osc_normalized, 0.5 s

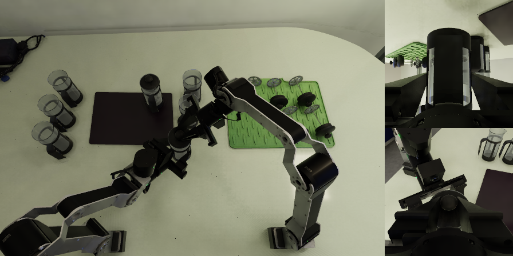R 283 45 211, -32 80 -50, 93 36 -2, 26. L 282 47 119, 68 -60 -43, 66 75 0, 69. Camera -4 6 867, 42 0 -91, -2 -100 -1

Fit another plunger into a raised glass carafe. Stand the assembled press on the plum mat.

[0.040, -0.160, 0.100, -0.021, -0.055, 0.023, -0.08, 0.000, 0.003, -0.002, 0.000, 0.000, 0.000, 0.37]
